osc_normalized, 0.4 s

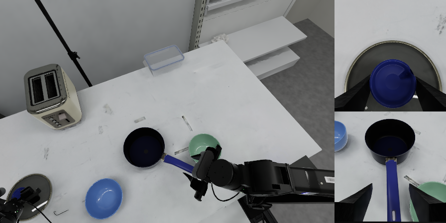R 191 -109 151, 59 41 -70, 57 -82 -1, 59. L 381 464 45, 63 12 -77, 20 -98 0, 57. Camera 118 16 763, 42 -21 -88, -45 -90 0

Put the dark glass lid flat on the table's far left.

[-0.004, -0.001, 0.002, 0.004, -0.001, 0.009, -0.36, 0.005, 0.001, 0.005, -0.005, -0.002, 0.002, -0.92]
